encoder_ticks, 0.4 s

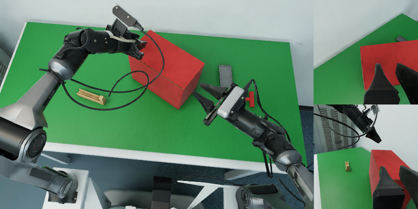R joints 9 67 -25 -63 -54 39, 269 -110 251, 59 80 -9, 81 -58 10, 28. L joints -18 95 -82 -32 37 41, 428 82 255, 56 -53 -64, -68 -73 0, 30. Camera -30 1 861, 38 2 -93, 7 -100 0
2145,2816,1768,1334,1438,2492,28,1845,3128,1112,1687,2469,2511,30

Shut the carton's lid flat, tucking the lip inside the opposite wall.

2142,2816,1756,1328,1444,2540,30,1866,3069,1076,1717,2545,2469,30
